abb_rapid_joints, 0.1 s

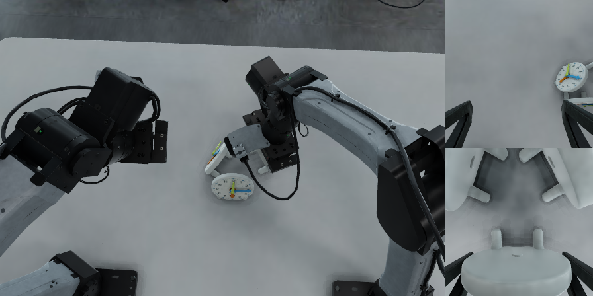R joints 35 117 88 -60 -11 -82, 298 -54 58, -10 16 -98, 89 45 -2, 92. L joints -31 70 70 -66 -14 -27, 254 194 224, 46 1 -89, -1 -100 -2, 97. Camera 20 22 798, 36 2 -93, 5 -100 0
T_ROB_R: MoveAbsJ [35.1,117.2,87.7,-59.9,-10.9,-82.0], vmax, fine, tool0;
T_ROB_R: g_MoveTo 92.4;
T_ROB_L: MoveAbsJ [-31.1,70.3,70.3,-66.3,-14.2,-27.3], vmax, fine, tool0;
T_ROB_L: g_MoveTo 97.1;

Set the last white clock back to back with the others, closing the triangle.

T_ROB_R: MoveAbsJ [36.4,117.9,87.7,-59.2,-11.7,-83.9], vmax, fine, tool0;
T_ROB_R: g_MoveTo 51.1;
T_ROB_L: g_MoveTo 98.2;
